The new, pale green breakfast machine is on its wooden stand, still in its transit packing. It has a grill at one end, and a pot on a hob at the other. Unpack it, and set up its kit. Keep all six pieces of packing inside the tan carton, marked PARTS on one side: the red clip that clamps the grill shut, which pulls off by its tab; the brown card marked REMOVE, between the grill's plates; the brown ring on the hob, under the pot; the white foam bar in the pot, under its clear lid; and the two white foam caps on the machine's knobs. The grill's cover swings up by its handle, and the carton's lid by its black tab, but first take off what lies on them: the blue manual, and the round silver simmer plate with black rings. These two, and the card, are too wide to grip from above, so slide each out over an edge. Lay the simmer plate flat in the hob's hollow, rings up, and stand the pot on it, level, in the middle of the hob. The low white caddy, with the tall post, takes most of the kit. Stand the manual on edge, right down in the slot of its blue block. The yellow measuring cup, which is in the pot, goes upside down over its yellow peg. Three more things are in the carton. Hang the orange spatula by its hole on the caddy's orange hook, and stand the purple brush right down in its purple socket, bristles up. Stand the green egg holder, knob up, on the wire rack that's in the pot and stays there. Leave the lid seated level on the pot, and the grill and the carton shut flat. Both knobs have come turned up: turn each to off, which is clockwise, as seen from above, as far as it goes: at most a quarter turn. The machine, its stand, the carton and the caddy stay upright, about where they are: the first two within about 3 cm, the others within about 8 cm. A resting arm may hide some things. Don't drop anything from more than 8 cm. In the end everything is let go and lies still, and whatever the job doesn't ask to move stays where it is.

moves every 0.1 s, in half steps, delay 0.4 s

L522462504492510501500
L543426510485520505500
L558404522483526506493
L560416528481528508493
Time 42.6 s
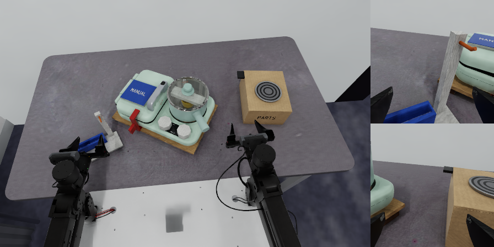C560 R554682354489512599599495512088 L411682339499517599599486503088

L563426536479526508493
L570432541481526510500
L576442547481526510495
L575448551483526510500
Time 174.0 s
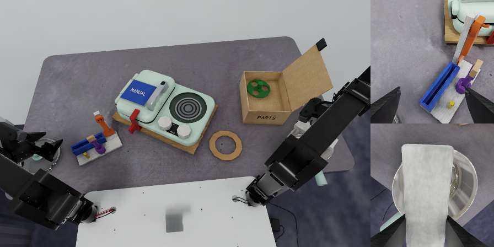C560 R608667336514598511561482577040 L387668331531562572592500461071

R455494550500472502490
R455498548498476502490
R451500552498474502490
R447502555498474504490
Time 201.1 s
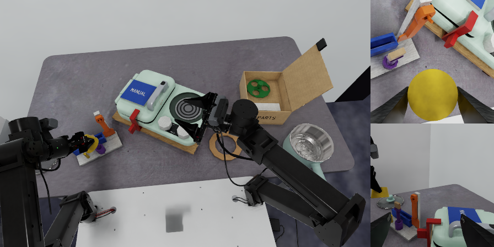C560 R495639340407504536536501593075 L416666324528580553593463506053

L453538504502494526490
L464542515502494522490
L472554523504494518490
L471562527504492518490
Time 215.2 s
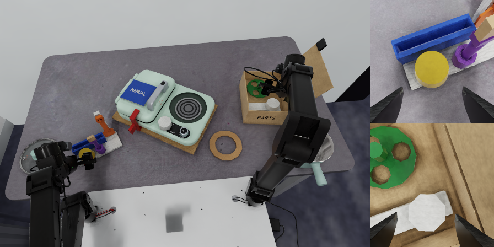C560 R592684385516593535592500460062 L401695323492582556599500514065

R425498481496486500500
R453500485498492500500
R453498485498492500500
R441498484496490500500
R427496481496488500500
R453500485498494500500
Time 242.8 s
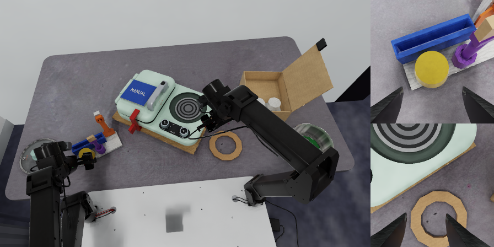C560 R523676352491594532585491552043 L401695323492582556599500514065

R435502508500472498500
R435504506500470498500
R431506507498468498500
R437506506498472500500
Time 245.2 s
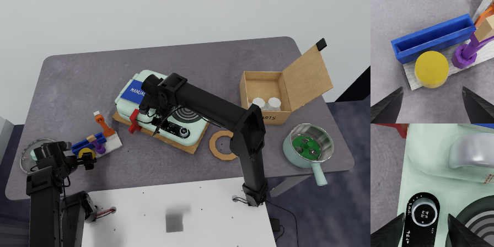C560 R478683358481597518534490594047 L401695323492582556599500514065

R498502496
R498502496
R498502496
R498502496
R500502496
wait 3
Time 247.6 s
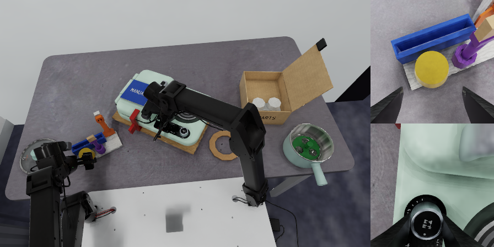C560 R478692357483597516545493589034 L401695323492582556599500514065

R496498500482580516490
R496498500482580516490
R498498500482580518490
R498498500480580518490
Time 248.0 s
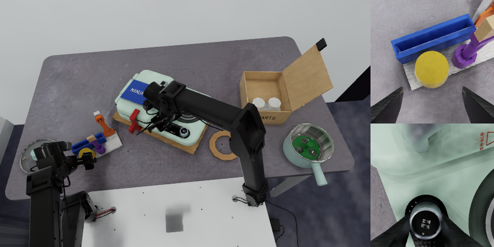C560 R478691358483597517580503560034 L401695323492582556599500514065

R498498502480580518490
R498498502480582518490
R498498502480582518490
R500500502480582518490
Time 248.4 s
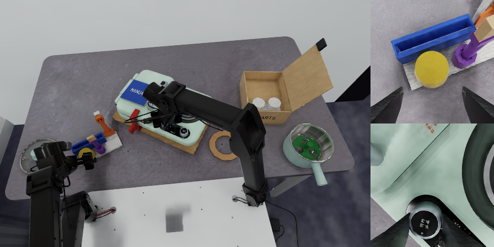C560 R478691358484597517598514512035 L401695323492582556599500514065

R500500502487554513490
R500500502493530507490
R500500502495516506515
R502500502496512504515
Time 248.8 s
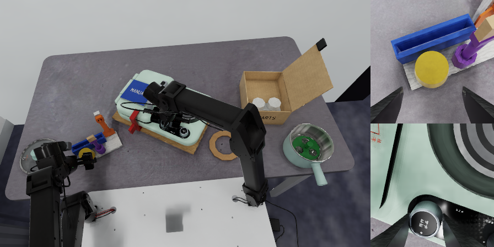C560 R478691358483597516593521471036 L401695323492582556599500514065

R502498504500506502511
R506498505
R506464505
R506430505
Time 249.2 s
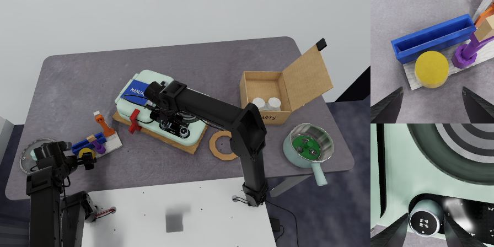C560 R478691357481597513588523460048 L401695323492582556599500514065

R508446505
R512486499499504494500
R512504499499504494500
R508502503
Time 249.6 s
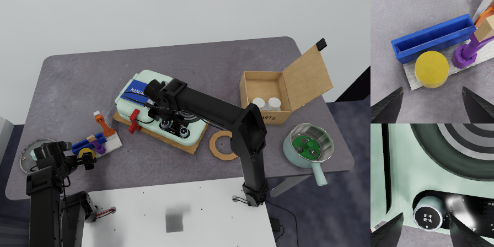C560 R477684358479597515588525460050 L401695323492582556599500514065

R506500505
R506500505
R506500505
R506500505
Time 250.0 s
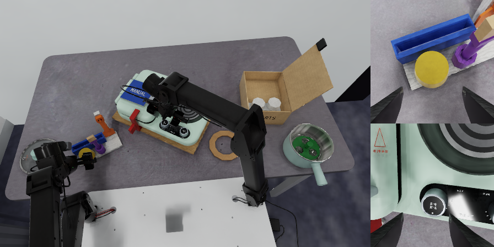C560 R478682357480597514588524459050 L401695323492582556599500514065

R506500505
R506500505
R504500504
hold
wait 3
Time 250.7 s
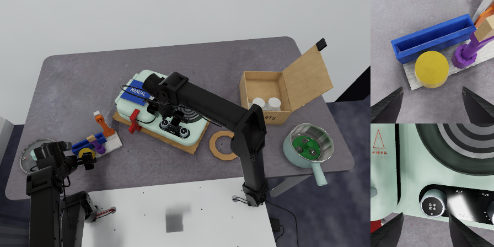C560 R478682358481597514588523458050 L401695323492582556599500514065

R504498500502484496500
R506494499505468492500
R508492499507458491500
R508492497507456491500
R510492497505456488500
R510492497505456488500
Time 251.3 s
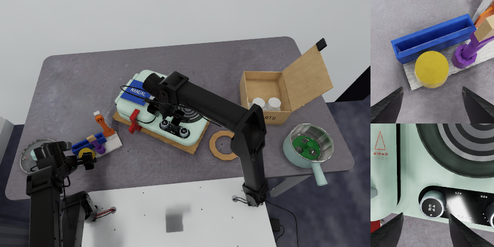C560 R479682358482597514591522465050 L401695323492582556599500514065

R510494497505454490500
R510494497505454490500
R511496495505454490500
R511496493505454490500
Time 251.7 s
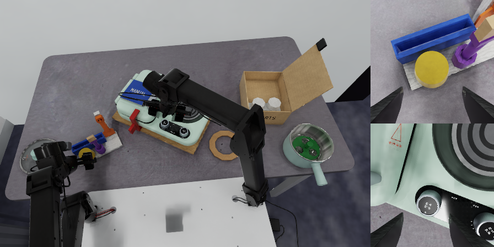C560 R480680358485598513598516494050 L401695323492582556599500514065

R513498493503454490500
R515498491503454492500
R517500492503456492500
R517500488501454492500
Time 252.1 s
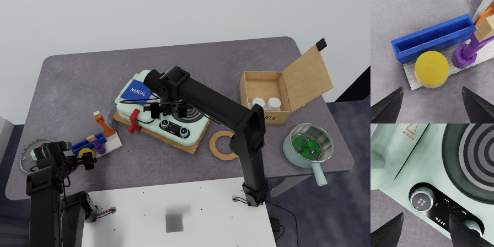C560 R482679357487599512597510522050 L401695323492582556599500514065

R517500486501454492500
R519502486501454492500
R520504484499454492500
R522506484499456492500
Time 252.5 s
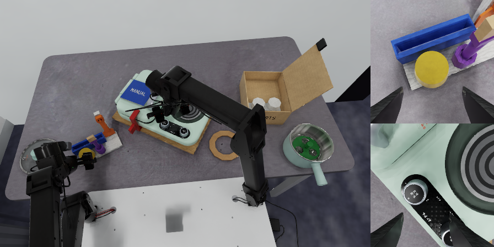C560 R486679355490599510588504547050 L401695323492582556599500514065

R522508482499456492500
R522508482497454492500
R520506484497456494500
R518506484496464496500
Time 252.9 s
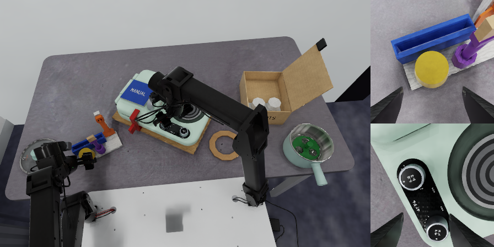C560 R489681353494600507575500566050 L401695323492582556599500514065

R515504487496470498500
R507502491498480500500
R507500491498482500500
R507500489496480500500
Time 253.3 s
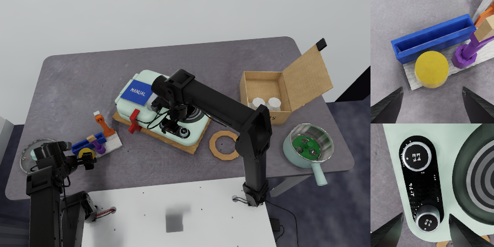C560 R493682350498600504556498583050 L401695323492582556599500514065

R509502487496476498500
R511504487496478498500
R505500490496486500500
R499498492498492502500
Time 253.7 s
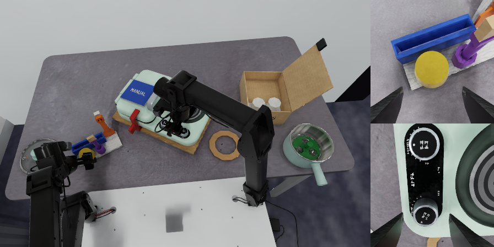C560 R495683349500600503546497589050 L401695323492582556599500514065

R499498494
R496498496
R496498496
R496498496
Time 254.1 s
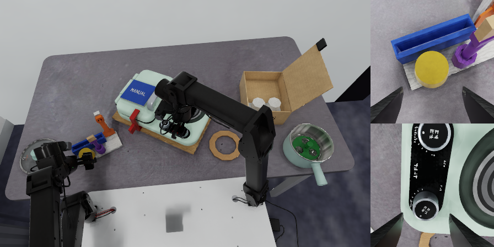C560 R497684348502600502537497593050 L401695323492582556599500514065

R494498495
R494498495
R494498495
R496498496
R496498496
R496498496
R496498496
R498518496
R500540496
R500542500
R496534504
R496516502500500504473
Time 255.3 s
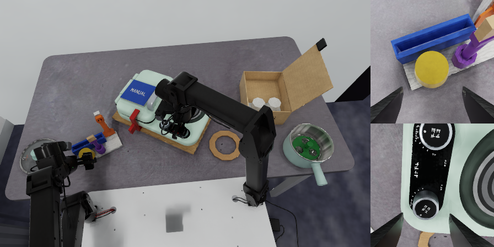C560 R498686348502600502536498593050 L401695323492582556599500514065

R496506500500500504473
R498500500500500502485
R498500500498500502490
R498500500498500502490
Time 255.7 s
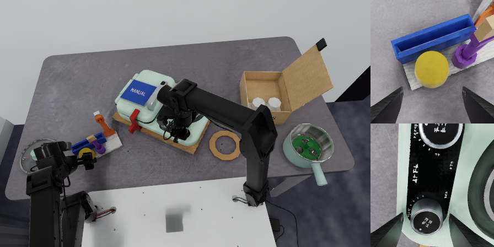C560 R498692348501600502536498593036 L401695323492582556599500514065

R498500500498500502490
R498500500498528502490
R498498498498558502490
R498500500498576502490
R498500500498580502490
R498498500498582502490
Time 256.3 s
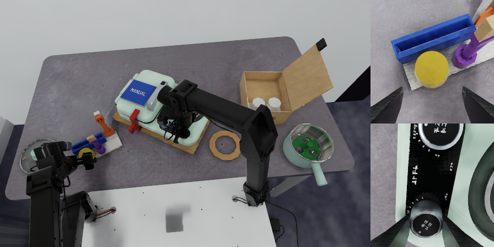C560 R498692348501600502540498592033 L401695323492582556599500514065

R500500502498582502490
R500500502500582502490
R500500502500582502490
R500500502500582502490
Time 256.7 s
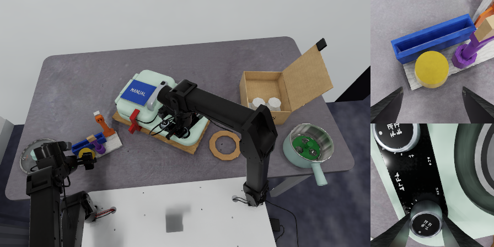C560 R498692348502600501577498564033 L401695323492582556599500514065

R502500502500582502490
R502500504500554500490
R502500504500530500490
R504498502500516500517
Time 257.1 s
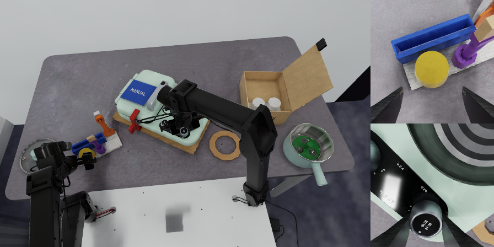C560 R497692348501600500598499520033 L401695323492582556599500514065

R504498502500514500517
R504498502502506498512
hold
R502464502
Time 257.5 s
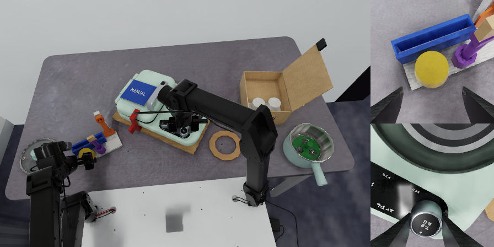C560 R497692348500600499600500499038 L401695323492582556599500514065

R502430500
R506448499
R511484495499502494500
R508502497
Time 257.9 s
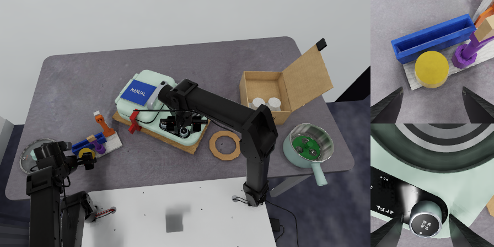C560 R497689349499600500600501497049 L401695323492582556599500514065

R504502500
R504502502
R504502502
R504502500
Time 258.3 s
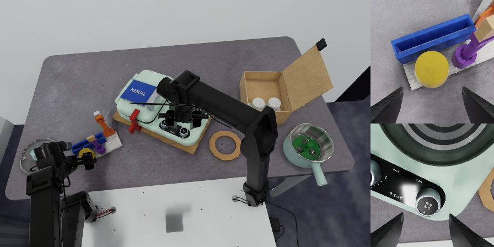C560 R497682348500600500600500497049 L401695323492582556599500514065

R504502500
R504502502
R504502500
R504502500
R504502502
R504502502
R502490504505506507500 L527498511500506504493
R499480508510510517500 L556498521499512510493
R499474510512512521500 L554498525501508512500
R495474512512512523500 L550490523511502509493
R495474512512514523500 L556482521518504506493
R495474512512512521500 L553482517518504502500
R495474512512514521495 L552482519520502500494
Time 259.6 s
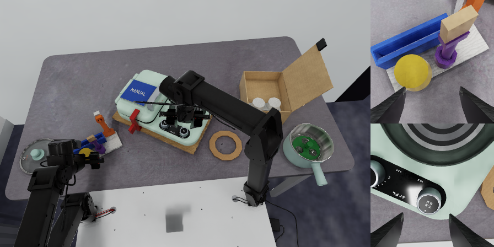C560 R497679349491599504599509493049 L410695325494583556600504504059

R495474512512514523495 L560480524522504498494
R495474512512512523500 L554482523520504496500
R493472513512512523500 L551484531521504494494
R493470513512514525500 L557486538521508494494
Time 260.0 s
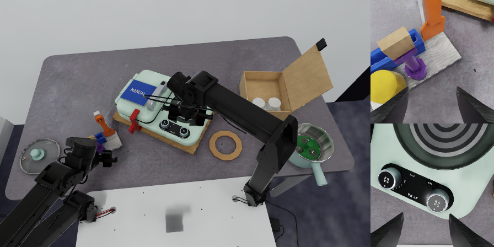C560 R497675350477597512596524487048 L422692328497576565600506497050

R495472514512514523500 L553486537519508494500
R495470514512514523500 L550488543521508492493
R493470513512514523500 L551490551521510492493
R493472513512512523500 L550490547519510494500
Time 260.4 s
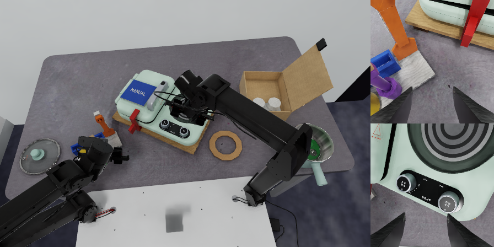C560 R496669352462590521589542481045 L435689334505567574600503491042

R493466515513514527495 L529490529512506497500
R493460515517518532495 L509494511506502499500
R492454517519520536495
R492452519519520536500
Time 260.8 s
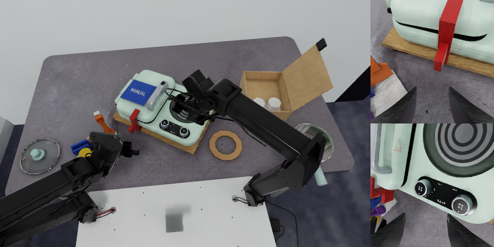C560 R495664353453583529582554479045 L443688342512559580599499486035

R492452521519520536500
R492450521519520536500
R494450522518520538500
R494448520518520538500
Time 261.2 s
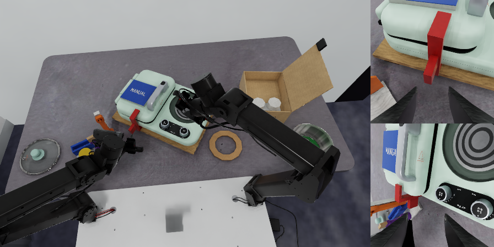C560 R494657355439567543564573477039 L445687343513557581599498485035

R494450518519518536495
R494456516515516530495
R497462514514514525500
R499476510509510515500
